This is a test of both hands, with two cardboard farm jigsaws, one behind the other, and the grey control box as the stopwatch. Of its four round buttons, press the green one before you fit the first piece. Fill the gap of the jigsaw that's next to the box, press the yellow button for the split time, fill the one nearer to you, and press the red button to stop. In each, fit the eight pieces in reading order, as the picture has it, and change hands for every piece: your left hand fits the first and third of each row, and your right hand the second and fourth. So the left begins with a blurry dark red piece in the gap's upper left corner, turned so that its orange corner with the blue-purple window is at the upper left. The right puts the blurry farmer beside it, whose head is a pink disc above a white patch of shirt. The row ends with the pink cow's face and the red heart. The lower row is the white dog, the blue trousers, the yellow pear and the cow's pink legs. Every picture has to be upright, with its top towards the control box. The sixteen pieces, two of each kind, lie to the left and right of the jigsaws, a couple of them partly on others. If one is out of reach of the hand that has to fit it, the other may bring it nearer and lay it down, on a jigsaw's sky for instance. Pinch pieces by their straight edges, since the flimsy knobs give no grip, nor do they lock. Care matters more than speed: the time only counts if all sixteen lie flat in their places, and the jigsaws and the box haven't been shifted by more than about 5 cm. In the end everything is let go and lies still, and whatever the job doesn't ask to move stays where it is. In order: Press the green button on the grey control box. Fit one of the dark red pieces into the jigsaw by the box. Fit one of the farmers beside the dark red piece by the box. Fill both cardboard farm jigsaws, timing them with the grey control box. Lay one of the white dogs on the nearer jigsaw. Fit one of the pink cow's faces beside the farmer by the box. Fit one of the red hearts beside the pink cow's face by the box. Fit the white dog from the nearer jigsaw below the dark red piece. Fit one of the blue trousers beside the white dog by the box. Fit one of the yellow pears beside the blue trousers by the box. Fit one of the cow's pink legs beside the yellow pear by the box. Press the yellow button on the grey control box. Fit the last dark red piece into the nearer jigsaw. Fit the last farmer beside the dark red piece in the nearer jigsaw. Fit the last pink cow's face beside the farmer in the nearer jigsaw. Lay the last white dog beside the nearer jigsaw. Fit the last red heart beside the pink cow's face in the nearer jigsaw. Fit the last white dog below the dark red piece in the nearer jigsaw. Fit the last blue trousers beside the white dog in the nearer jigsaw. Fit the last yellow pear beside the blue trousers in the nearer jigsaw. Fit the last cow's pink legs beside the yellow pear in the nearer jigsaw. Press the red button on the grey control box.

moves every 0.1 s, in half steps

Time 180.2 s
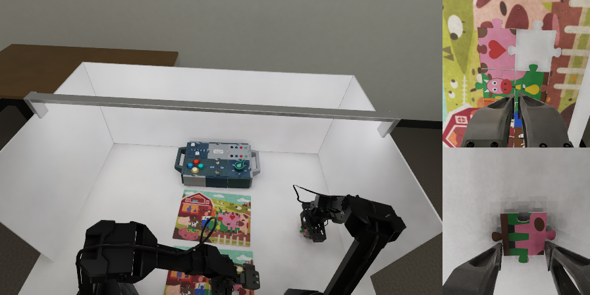C547 R587731343499600497513498401044 L502728296491600500500500600001

R404478430502404500490 L478454630510464491500
R393482422504394502490 L474458644511462489500
R389490412502388502490 L471464652513460489500
R389492410504386502490 L473468654513458487500
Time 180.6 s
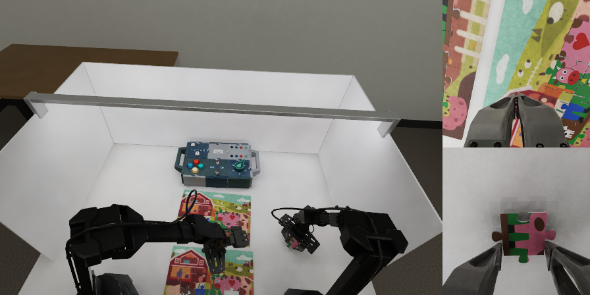C547 R569729329499600497571499430044 L496722321494600504476495597000

R388496408502386500490 L479466657513458485500
R388498408502386500490 L485464659513460483500
R388498408502384502490 L485464661513460483500
R390500406502384502490 L483468661513460485500
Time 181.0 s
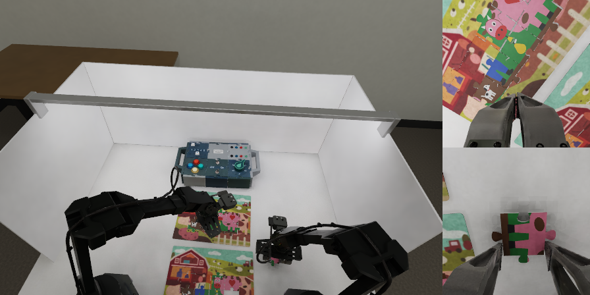C547 R549729314500600498600500494044 L491717348500600510452491587000

R392500406502386502490 L479472659511460485500
R392500404502384500490 L479472659511460485500
R396502404500384500490 L477454662509460483500
R398504408500384500490 L477434662509458483500
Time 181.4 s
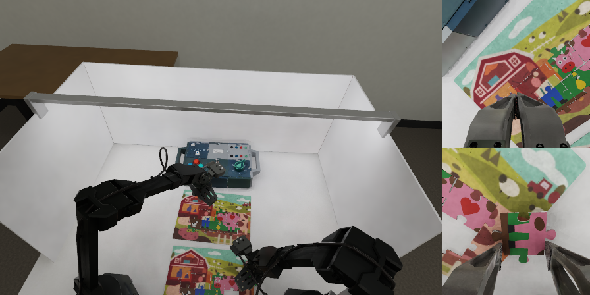C547 R531729298501600499579500562044 L485712376504599515431492572000

R413508425500388500490 L477438662509458481500
R424510438500390500490 L480452663511460481500
R448512459500410502490 L479470659511462481500
R466514472500426502490 L479478657509462481500
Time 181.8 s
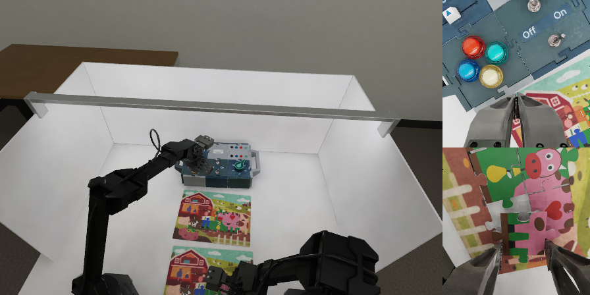C547 R519730289501600500526500597044 L480707403509597520415497553000

R481516487500452502490 L484482633509468483500
R490516495500470500490 L489480613509474485500
R492516498500484500490 L495484578507482490500
R494516498502492502490 L503488554508488492500
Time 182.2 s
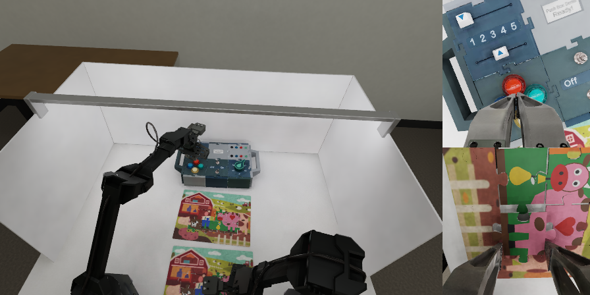C547 R518733288502600500509500600044 L476708419511597523408501540000

R494512498 L508486530506494496500
R496510498 L511480519506498496500
R498506496 L509476516506500496500
R500504496 L511476513506500496500
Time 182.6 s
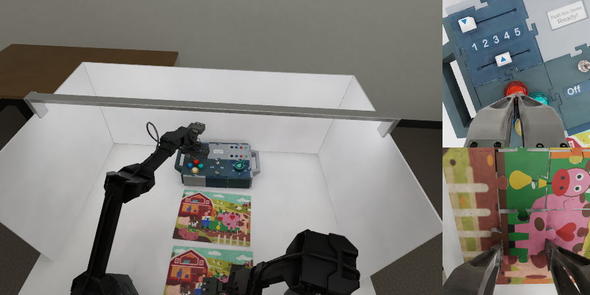C547 R517734289501600501507499600044 L476709421512597523407502538000

R500502496 L509478512506500498500
R500502496 L507476512508500498500
L507480510506500498500
L504484508
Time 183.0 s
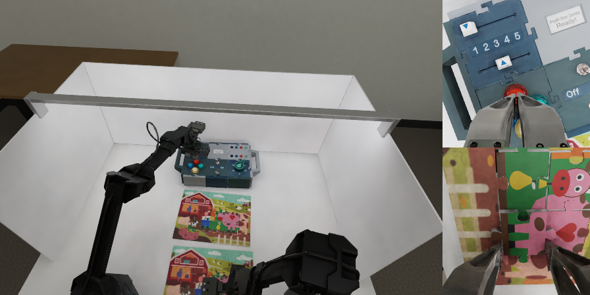C547 R517734288501600501507499600044 L477708422512596525407502538000

L504482504
L504488502
L504490500
L502488502
L502488502
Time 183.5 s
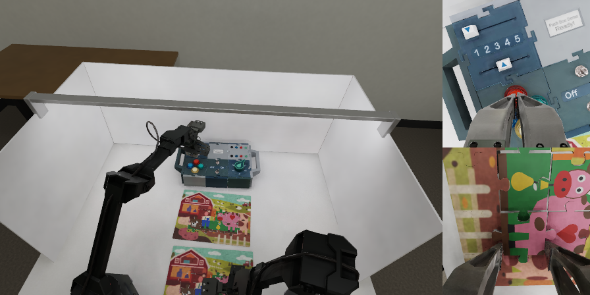C547 R517735288500600501507499600044 L477707422513596526407502538000

L502494500
hold
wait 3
R500502500
R500504500498502500490
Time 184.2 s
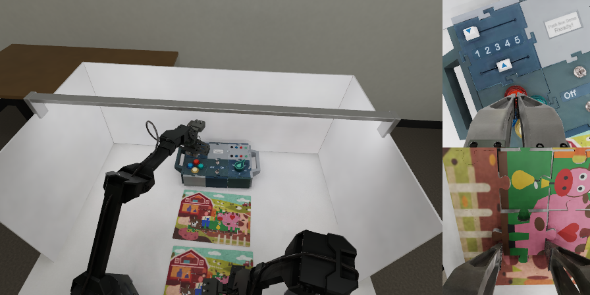C547 R517735288501600501507499600044 L477706423513596526407502538000

hold
hold
hold
R500500504
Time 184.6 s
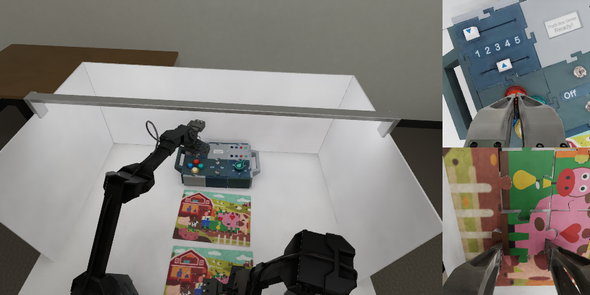C547 R517735288501600500507500600044 L477706423513596526407502537000

hold
R498500504
hold
hold
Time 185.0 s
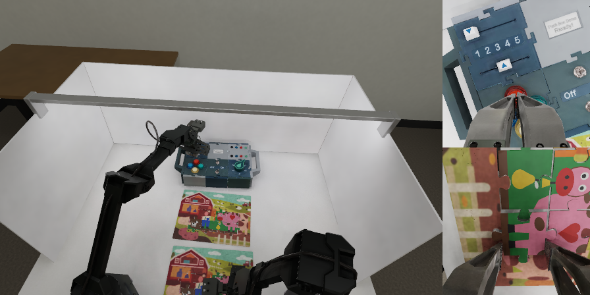C547 R517735288501600500507500600044 L477706423513596526407502537000

hold
hold
hold
R496498502
R496498502
R496498500502502500490
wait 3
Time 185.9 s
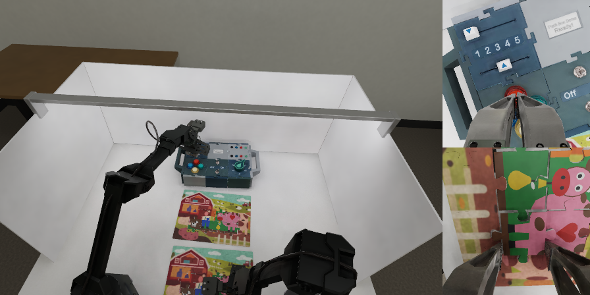C547 R517735288501600500509500600044 L477706423513596526407502537000

hold
hold
hold
hold
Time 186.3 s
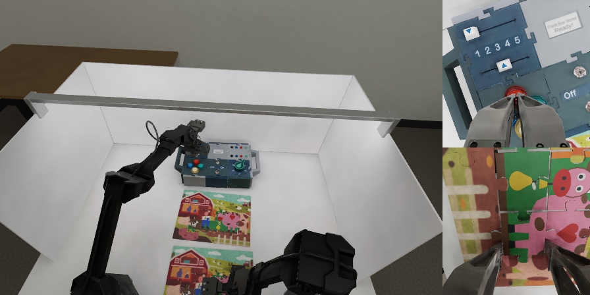C547 R517735288501600501509499600044 L477706423513596526407502537000

hold
hold
R500498500500500500514
R500500502500500500507
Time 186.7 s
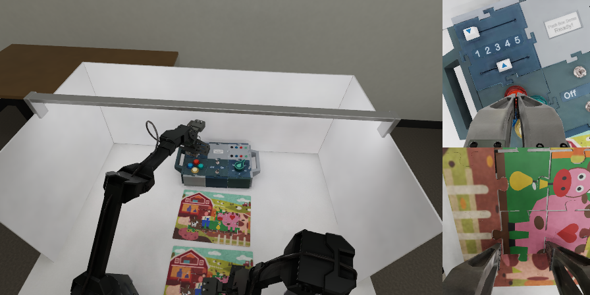C547 R517735288501600501509499600049 L477706423513596526407502537000

hold
hold
hold
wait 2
R500488500
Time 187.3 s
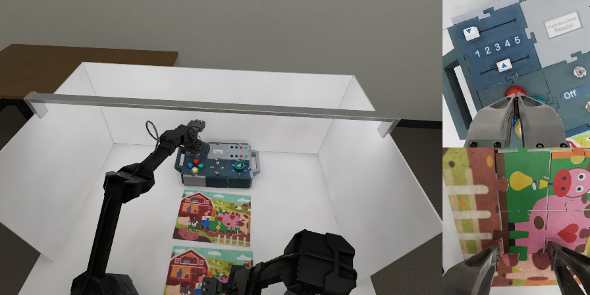C547 R517735288501600501509499600050 L477706423513596526407502537000

R500474500
R515460509498508500520
R527454518498518500520
R560454537498538498511
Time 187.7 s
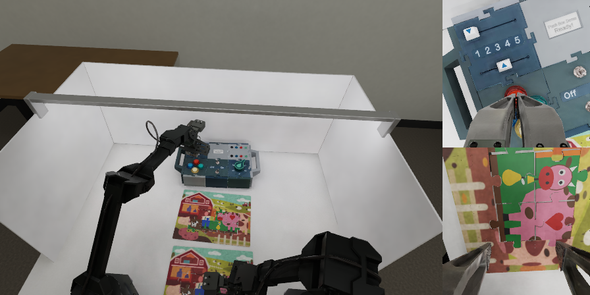C547 R519728291500600501514499599068 L477706423513596526407502537000

R587456547498552498500
R610462560498566498500
R620464567498576498500
R626472569498578496500
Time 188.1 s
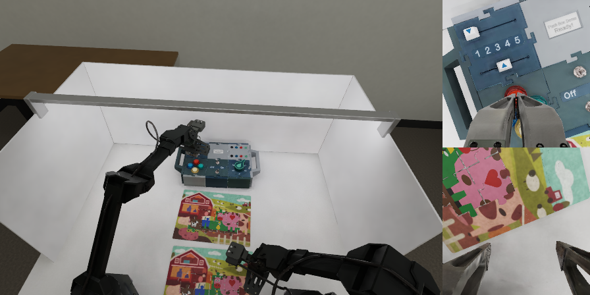C547 R536720302499600501552499586069 L477706423513596526407502537000

R628476567496578496500
R626478565496578498500
R624476567496578498500
R616474571498576500500
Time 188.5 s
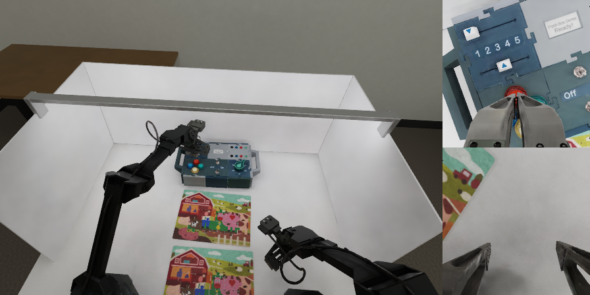C547 R558715314501600500585499552069 L477706423513596526407502537000

R614474571498574500500
R596480561496564500500
R579486549496554500500
R550492533498536502500
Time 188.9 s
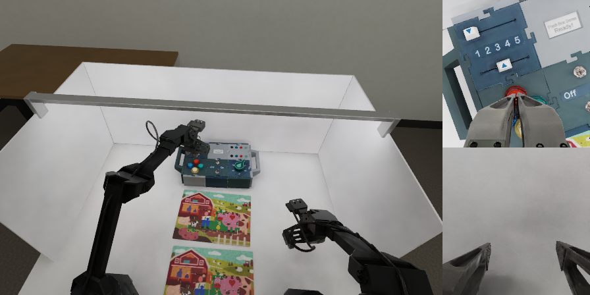C547 R573711324501600500598499520069 L477706423513596526407502537000

R533496520498522502500
R517500511498512502500
R508502506498506500500
R502502502
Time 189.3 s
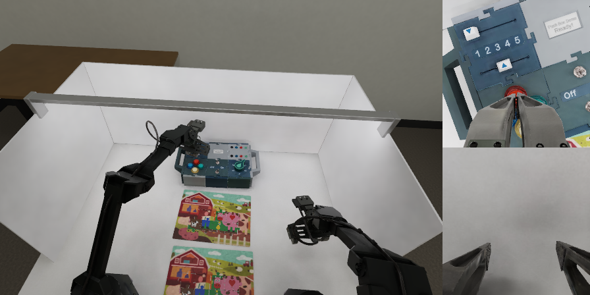C547 R577711326500600500599500512069 L477706423513596526407502537000

hold
hold
hold
hold
hold
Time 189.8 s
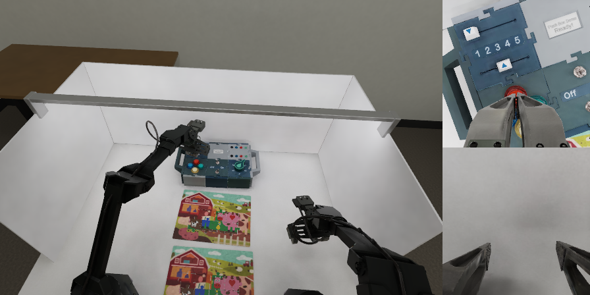C547 R577711326500600499599500511069 L477706423513596526407502537000

hold
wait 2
L502514500
L498524500
L498534498
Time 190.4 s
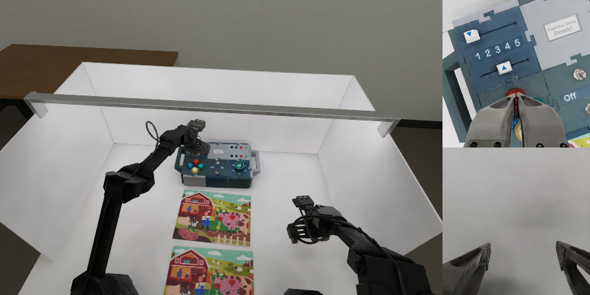C547 R577711326500600499599500511069 L477706423513595528407502537000

L498546494
L496548494
L496552492
L495554490492500502500
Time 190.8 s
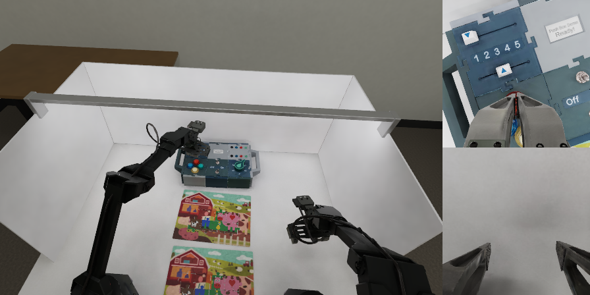C547 R577711326500600499599500511069 L477709424514595529407502538000

L495550488492500502500
L493544488492500502500
L495538490494500502500
L495536490494500502500
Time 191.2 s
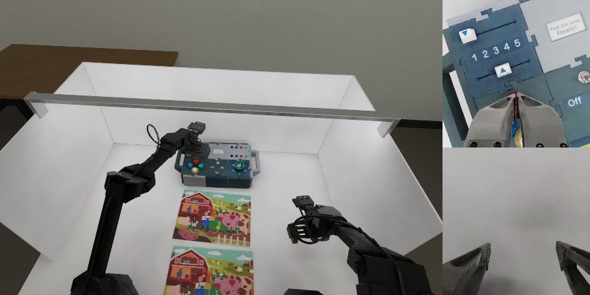C547 R577711326500600499599500511069 L478710424514595529407502537000

L495536490494500502500
L493536488494500502500
L493534488494500502500
L496526492
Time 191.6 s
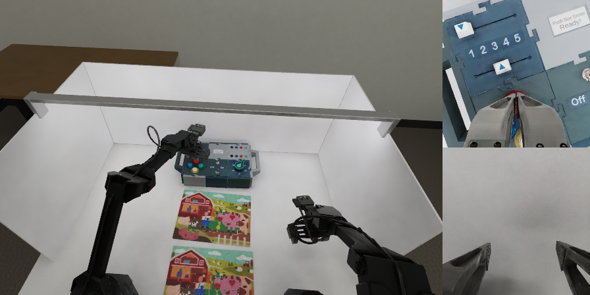C547 R577711326500600499599500511069 L477713423514595528407502537000

L498516494
L498510496
L498510496
L500508498
L498512496
L498510498
L498508498
L498510496
L498490496
L500468498
L481452489498498502540
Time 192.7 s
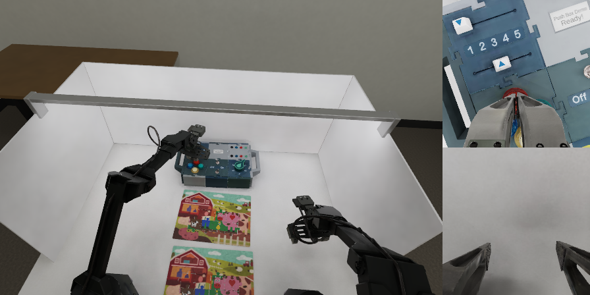C547 R577711326500600499599500511069 L477713422513596525407502537005

L463436486500494500540
L420432475504486498540
L386434465506480498540
L378434465508478498527
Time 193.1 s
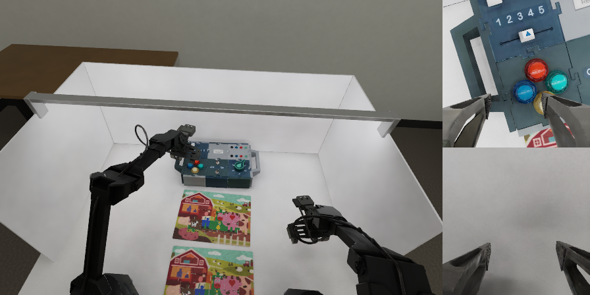C547 R577711326500600499599500511069 L464707415510596524405502531062

L386434467506480498512
L420446477506486500500
L451456485506492500500
L478468493506496500500
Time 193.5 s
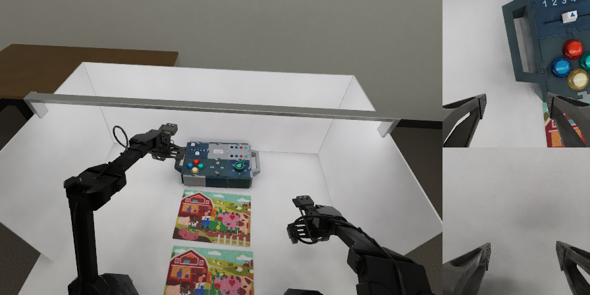C547 R577711326500600499599500511069 L450702411508596526403502523068

L490474501
L494476504
L496476506
L496476508
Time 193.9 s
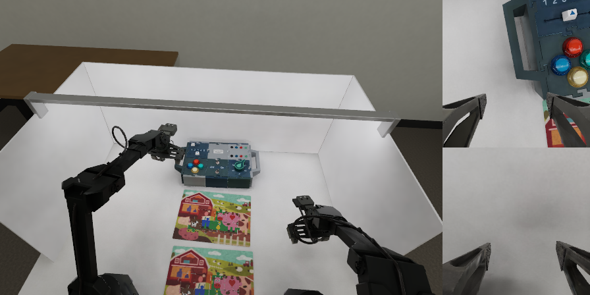C547 R577711326500600499599500511069 L450701410508596526403502523068

L496476508
L496482506
L496488506
L498494504
